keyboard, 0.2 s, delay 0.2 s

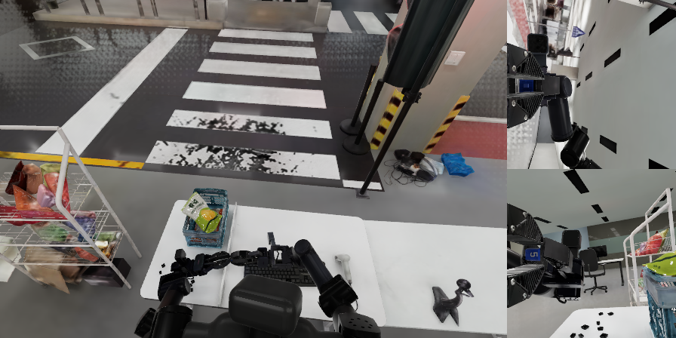R -72 1100 494, -100 1 -5, 2 99 -12, 24. L -100 1095 494, 93 -35 8, 4 -12 -99, 15. Camera 1332, 1 72 69, 100 -2 0

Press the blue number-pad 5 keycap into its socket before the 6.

R> r1 L> a1 w1 x15
